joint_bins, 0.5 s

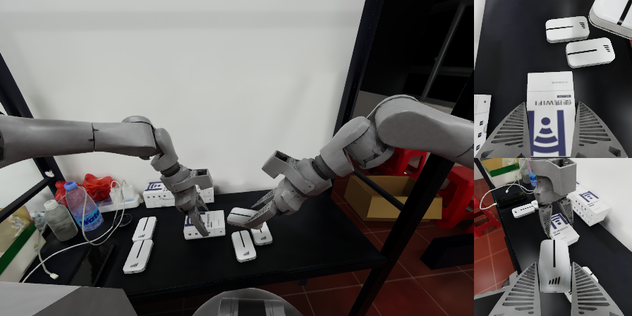R joints -26 -63 -54 -135 77 -67 10, 177 3 151, 20 59 -78, 95 -33 0, 61. L joints -6 62 104 -109 -38 44 -46, 257 169 38, 10 -31 -95, -99 -16 -5, 93. Base. Camera -241 27 557, 89 4 -46, 5 -100 -1

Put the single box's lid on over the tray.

128 128 128 128 128 128 128 116 126 128 128 128 129 128 126 189 128 128 128
